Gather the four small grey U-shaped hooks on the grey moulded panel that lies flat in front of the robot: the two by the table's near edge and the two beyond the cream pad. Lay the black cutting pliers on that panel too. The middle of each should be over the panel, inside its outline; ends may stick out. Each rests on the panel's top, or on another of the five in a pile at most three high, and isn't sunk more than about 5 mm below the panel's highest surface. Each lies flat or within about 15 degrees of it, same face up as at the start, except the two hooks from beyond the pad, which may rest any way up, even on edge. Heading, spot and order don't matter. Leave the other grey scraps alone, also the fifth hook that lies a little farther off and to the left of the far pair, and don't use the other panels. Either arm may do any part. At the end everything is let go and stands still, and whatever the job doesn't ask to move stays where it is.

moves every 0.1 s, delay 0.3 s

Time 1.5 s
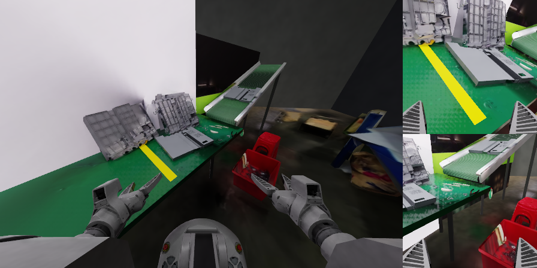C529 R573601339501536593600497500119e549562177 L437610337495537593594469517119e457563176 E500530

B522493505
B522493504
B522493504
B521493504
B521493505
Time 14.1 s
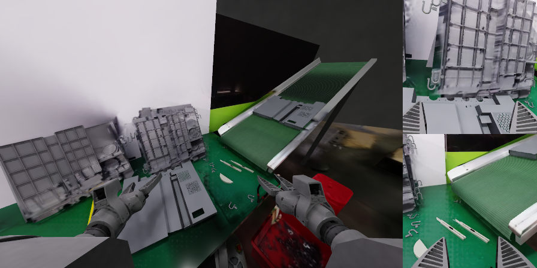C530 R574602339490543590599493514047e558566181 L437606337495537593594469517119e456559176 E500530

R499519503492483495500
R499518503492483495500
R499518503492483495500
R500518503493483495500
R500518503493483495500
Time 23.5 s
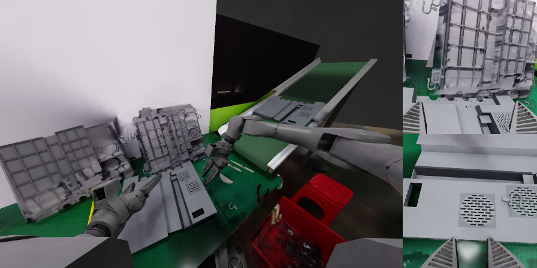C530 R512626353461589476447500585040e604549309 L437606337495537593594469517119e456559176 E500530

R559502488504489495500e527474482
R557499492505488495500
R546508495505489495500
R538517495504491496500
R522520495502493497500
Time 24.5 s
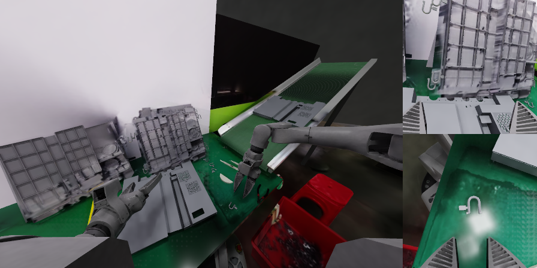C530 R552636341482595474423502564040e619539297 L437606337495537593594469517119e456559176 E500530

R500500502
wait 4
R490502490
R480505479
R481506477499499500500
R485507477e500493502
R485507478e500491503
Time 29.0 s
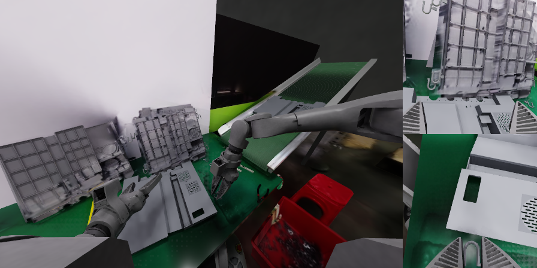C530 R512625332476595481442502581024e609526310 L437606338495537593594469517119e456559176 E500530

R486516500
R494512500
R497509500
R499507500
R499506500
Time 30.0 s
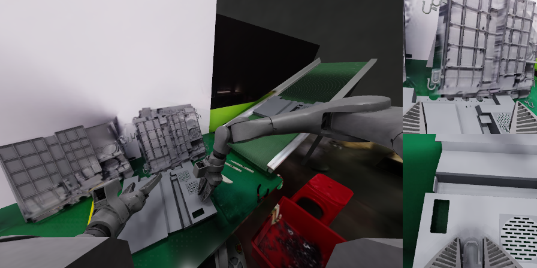C530 R501632333474595482450503587038e599531318 L437606338495537593594469517119e456559176 E500530

hold
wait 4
R504492501
R507483502
R525480506499497500500
R539481508499495501500
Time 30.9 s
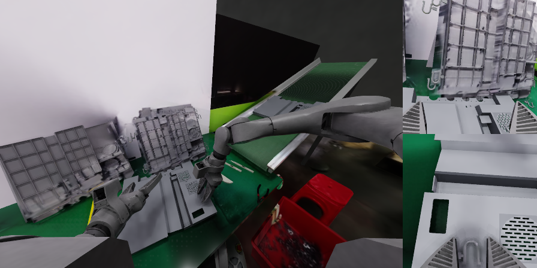C530 R501632333474595483450502587040e601530316 L437606338495537593594469517119e456559176 E500530

R550488512500495501495
R553493513500495501495
R554496513500494502500e529503470
R553496514500494502500e524505472
R555498511499495501500
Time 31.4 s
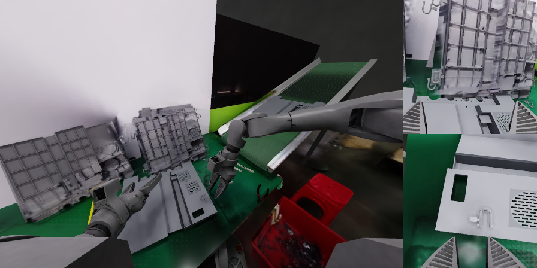C530 R521626335476595480443503582035e612527308 L437606337495537593594469517119e456559176 E500530

R555499510499495501500
R555499511499494501500
R556499511499494501500
R556500510499494501500
R556500509499494501500
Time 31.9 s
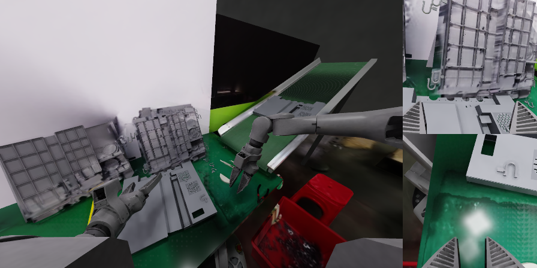C530 R548625341476594476434502575035e621529296 L437606337495537593594469517119e456559176 E500530

R555501509500494501500e501497498
R554502510500494501500e498497503
R544502514501495501500
R536509510500496501500
R522514503499496501500
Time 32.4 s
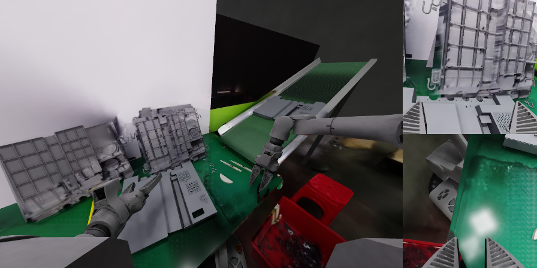C530 R577627345478593472426503568035e623530294 L437606337495537593594469517119e456559176 E500530

R511514502499497501500
R502508502e496496507
R498502502e498493504
R497494507
R497495505
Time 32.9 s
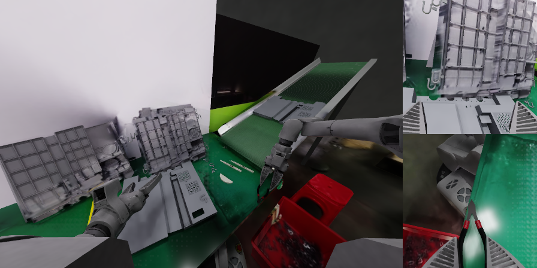C530 R588634346479593469423504564035e620532297 L437606337495537593594469517119e456559176 E500530

R498496504
R498497504
R498498503
R498498502
hold
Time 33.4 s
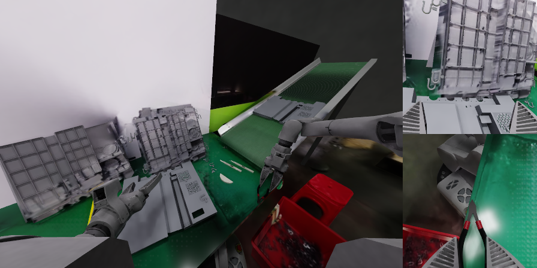C530 R588633347479593470423503564035e620531298 L437606337495537593594469517119e456559176 E500530

hold
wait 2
R491506489
R483512480500499500500
R490510482
R492508485e505490494
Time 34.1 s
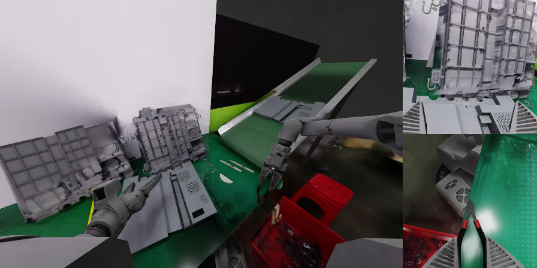C530 R585633347478593471423501564035e620530297 L437606337495537593594469517119e456559176 E500530

R491510485500499499500e504488495
R490506490
R492505491
R496507491
R497508492
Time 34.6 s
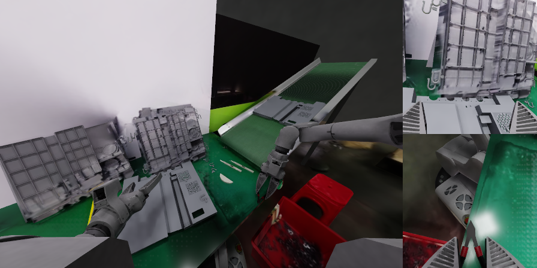C530 R579637339478593471422502562035e623528294 L437606337495537593594469517119e456559176 E500530

R499508493e500493501
R500508493e499491502
R498502499
R499503499
R501506499
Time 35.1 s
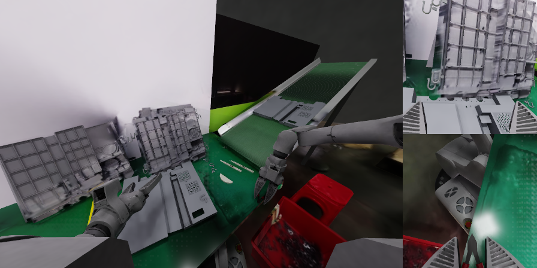C530 R577641335479593470422502562035e624527293 L437606337495537593594469517119e456559176 E500530

R502507498
R503506497
R504505497500500499495
R504505498500500499495e498494504
R503504498499500499490e498494504
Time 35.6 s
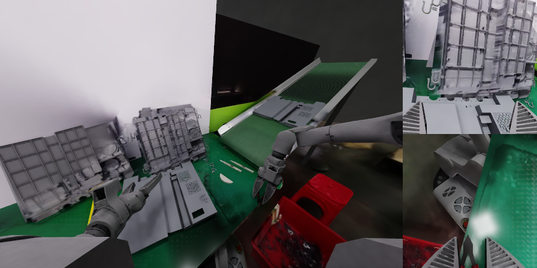C530 R575641336478593471422501562035e623525294 L437606337495537593594469517119e456559176 E500530

R501499502500499500490
R501500500500500500490
R501501499500500500490
R502502498500500499491
R502501499500500500493
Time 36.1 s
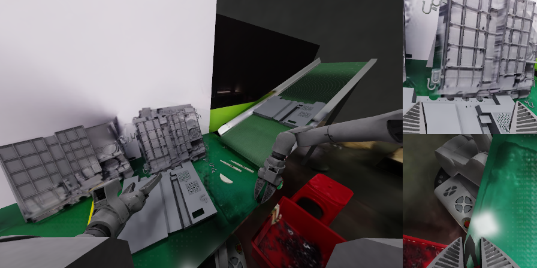C530 R576642336478593471422501562019e623524294 L437606337495537593594469517119e456559176 E500530

R501501499500500500495
R501501499500500500495
R501501499500500500505
hold
hold
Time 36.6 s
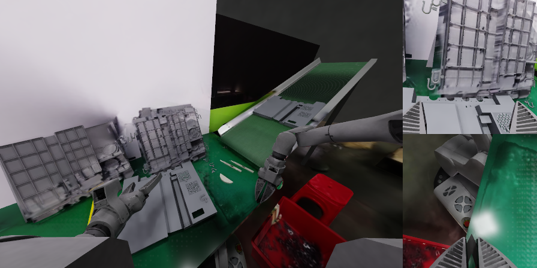C530 R576642336479593471422502562013e623524294 L437606337495537593594469517119e456559176 E500530

R499493499
R498485500
R486473503500501500500
R476466504500503500500
R461467507500505500500
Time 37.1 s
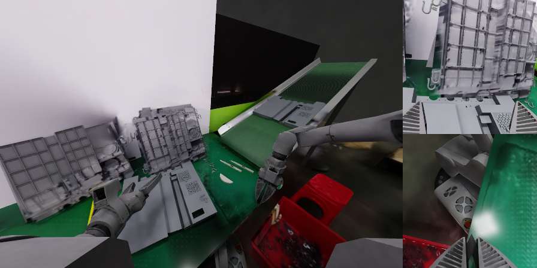C530 R576640335479593471422502562013e623523294 L437606337495537593594469517119e456559176 E500530

R451471508501506500500
R444479508501506500500
R440485509501506500500
R440493508500506500500e479488527
R439498507500506500500
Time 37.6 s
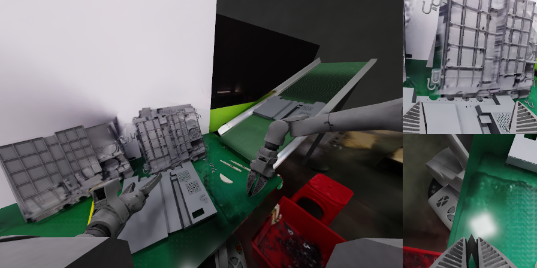C530 R556627337477593472427502569013e621517297 L437606337495537593594469517119e456559176 E500530

R439500506500506500500
R440501504500506500500
R440502504499506499500
R440502503499506499500e467511527
R440502505500506500500e465515525
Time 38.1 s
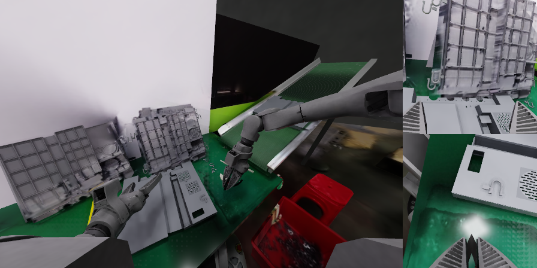C530 R526625342473593476436501577013e609513310 L437606337495537593594469517119e456559176 E500530

R442504502499507500500
R443504503499506500500
R443503504499505500500
R452507503500505499500
R461511502500504499500e469522510
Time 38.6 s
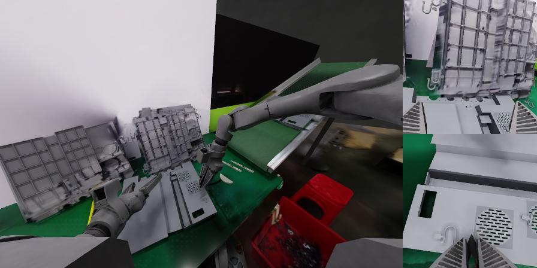C530 R496625345470593479445501584013e593517321 L437606337495537593594469517119e456559176 E500530

R474513500e480523505
R487517498
R494513499
R496508500
R497504501
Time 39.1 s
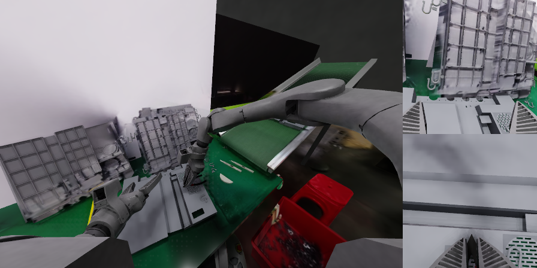C530 R480630346470594480450502587013e579524327 L437606337495537593594469517119e456559176 E500530

R498503501
R499502501500500501524
R499502500500500501524
R500501501500500500516
hold
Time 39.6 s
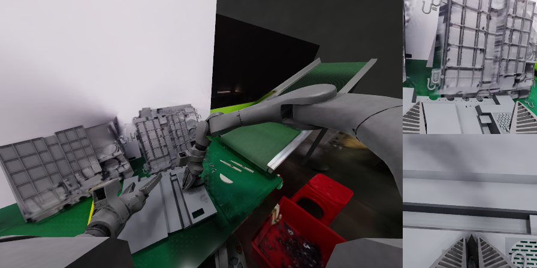C530 R478632346470593480450502587020e577526327 L437606337495537593594469517119e456559176 E500530

hold
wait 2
R503492503
R505483505500501500500
R518480520500505501500
R529482531500509502500
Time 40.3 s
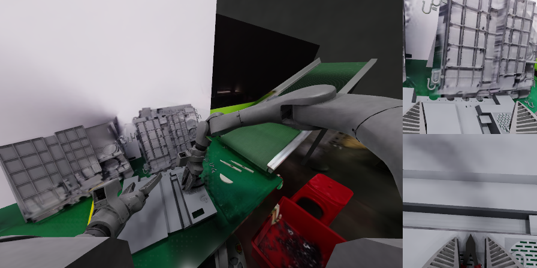C530 R479632346470593480450503586035e579526326 L437606337495537593594469517119e456559176 E500530

R536489540500511503509
R539495542500511502509
R540498543500511502505e522512491
R540499542500510502500e519514491
R541501540499511502500
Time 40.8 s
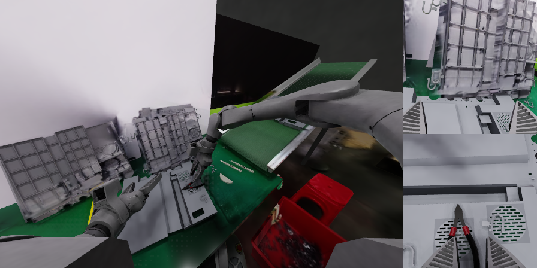C530 R493626361465593484462502592042e587525324 L437606337495537593594469517119e456559176 E500530

R539500540499510502500
R539499542500510503500
R539499542500511503500
R539502540500511502500
R537504540500510502500
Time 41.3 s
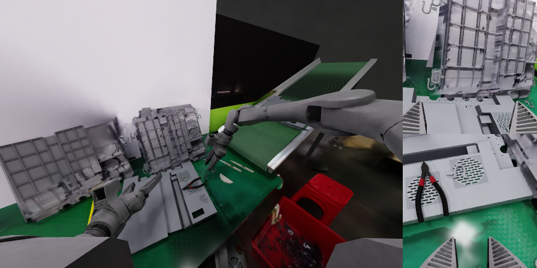C530 R513626381461591490478501598042e594530321 L437606337495537593594469517119e456559176 E500530

R529513532499509502500
R521521525499507502500
R510522513499505502500
R502519505500504502500
R497509502
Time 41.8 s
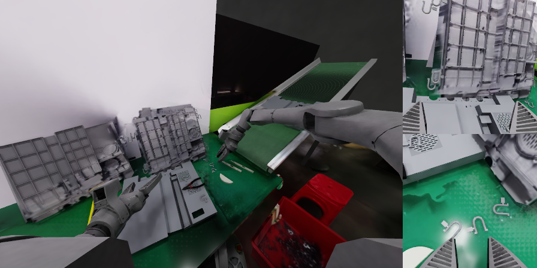C530 R531631399457590496495502600042e592536320 L437606337495537593594469517119e456559176 E500530

R497501501
R497498502
R496498502
R496498502
R496497502
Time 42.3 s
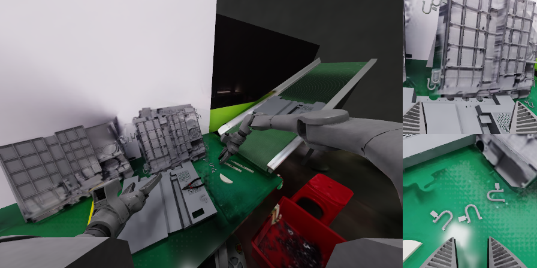C530 R533636400457590497498502600042e590541320 L437606337495537593594469517119e456559176 E500530

R498498501
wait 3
R486503500
R475506500500499500500
R480505498
R483505499500499500500
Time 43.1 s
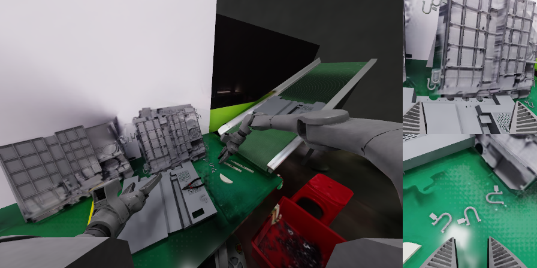C530 R531636401456590498498501600042e589541321 L437606337495537593594469517119e456559176 E500530

R483505501500499500500
R482506500
R488505498
R491506498
R493507499
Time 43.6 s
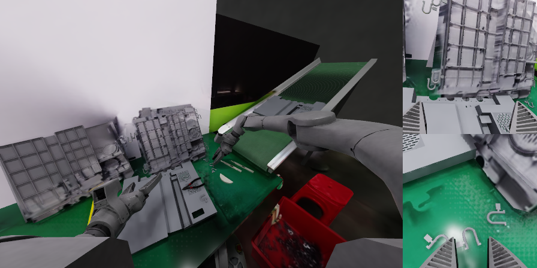C530 R521638401456590498496501600042e583543322 L437606337495537593594469517119e456559176 E500530

R493507499
R495506499
R496505500
R499505500
R501506500
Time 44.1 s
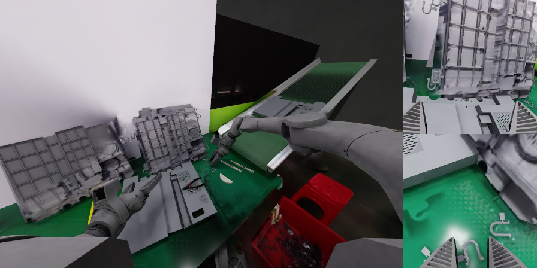C530 R517640401455589497495501600042e580545323 L437606337495537593594469517119e456559176 E500530

R501505500
R500504499
R500503499500499499495
R501503499500499499495
R501502499499499499493
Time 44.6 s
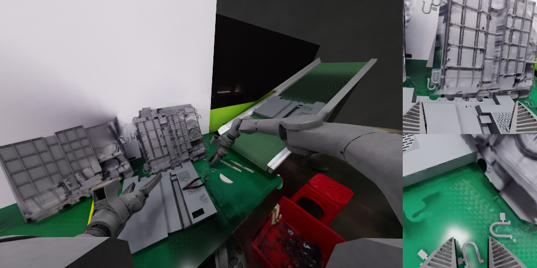C530 R516642401455589497496501600042e578546322 L437606337495537593594469517119e456559176 E500530

R502502498499500500493
R501502499500500500493e501498500
R502502499500500500493
R502499501500499499493
R501500500500500499493
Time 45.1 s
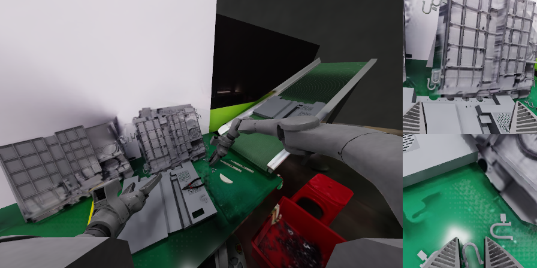C530 R516643401455589496496502600030e577546323 L437606337495537593594469517119e456559176 E500530

R500501500500500500493
R502501500500500500495
R501500500500500500495
R499500498500500500507
hold
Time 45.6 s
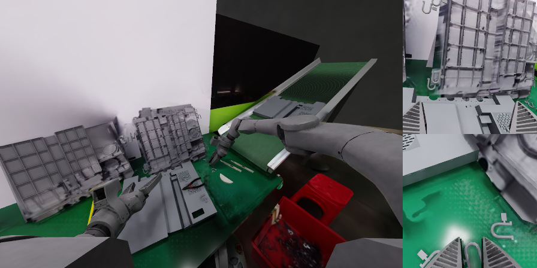C530 R517642401456590497496501600026e577546323 L437606337495537593594469517119e456559176 E500530

hold
hold
hold
R499493500
R498487499
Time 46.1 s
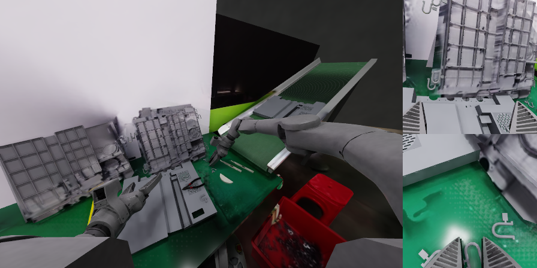C530 R516643401456590497495501600026e579544323 L437606337495537593594469517119e456559176 E500530

R492477497500502500500
R487471494500504500500
R476468487500507500500
R468470482500510500500
R460475477500510500500
R457482476500510500500
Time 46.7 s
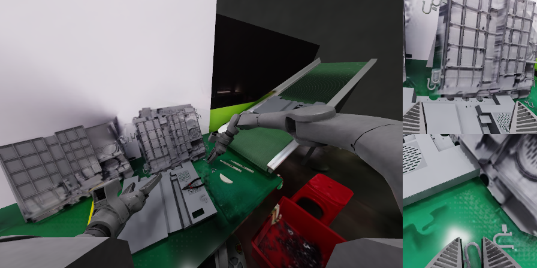C530 R510633398456590499502502600026e584538323 L437606337495537593594469517119e456559176 E500530

R457491475500510500500e493506502
R460498476500509499500e488515502
R469512474498507499500
R474516478498506499500
R482515486499503500500
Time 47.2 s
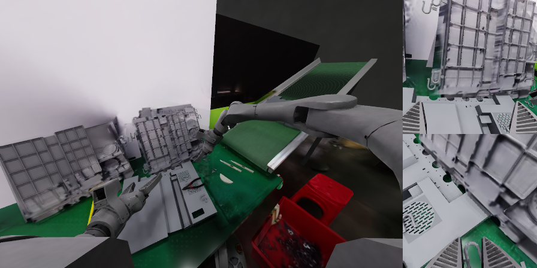C530 R489624388456589509521500598026e585533324 L437606337495537593594469517119e456559176 E500530

R488514490
R494511495
R497508498
R499506501
R500505501
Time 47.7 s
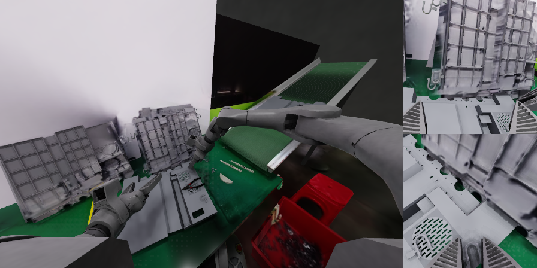C530 R481630382457590510526502597026e581539324 L437606337495537593594469517119e456559176 E500530

R500504501501500500518
R500503501501500500518
R500502500500500500512
hold
hold
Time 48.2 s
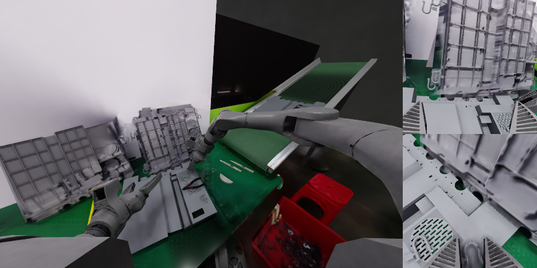C530 R481632382457590510526502596041e580540324 L437606337495537593594469517119e456559176 E500530

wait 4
R503493500
R506485500
R522481501501505501500
R536480502502509503500
R551490503502512503500
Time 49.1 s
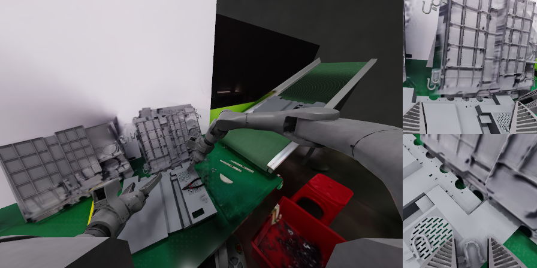C530 R482631382457590510526502597042e584540322 L437606337495537593594469517119e456559176 E500530

R555497501502513504500
R556500500502513504500e547515465
R554500501502512504500e542515463
R556511498500512503500
R554512499501512503500
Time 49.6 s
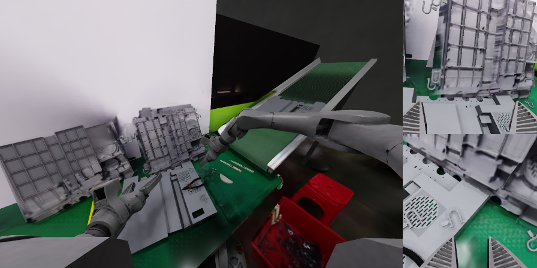C530 R503624384454586523543500590042e602541312 L437606337495537593594469517119e456559176 E500530

R541515501502511503500
R531520500501509503500
R517519498500507503500
R510518499500505502500
R502511498
